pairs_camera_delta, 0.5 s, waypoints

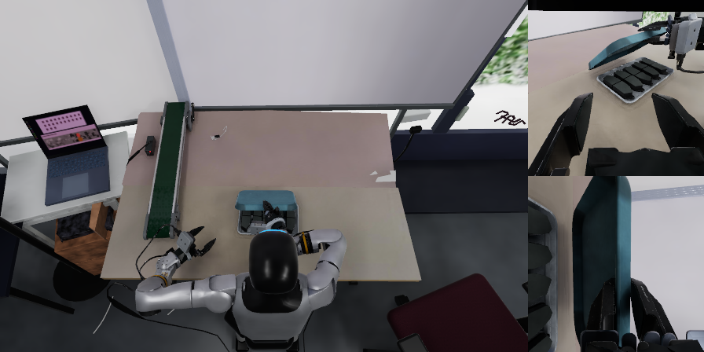R 3 103 1176, -41 -67 62, 0 -68 -73, 14. L -196 203 1116, 69 -51 52, 71 59 -38, 60. Camera 1189, -1 -53 -85

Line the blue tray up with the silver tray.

R: position x=+4 y=+38 z=-7 rotation rx=+11.7 ry=+1.4 rz=+1.7 grip=-14 | L: position x=-1 y=+0 z=+0 rotation rx=-0.1 ry=-0.3 rz=+0.1 grip=+1
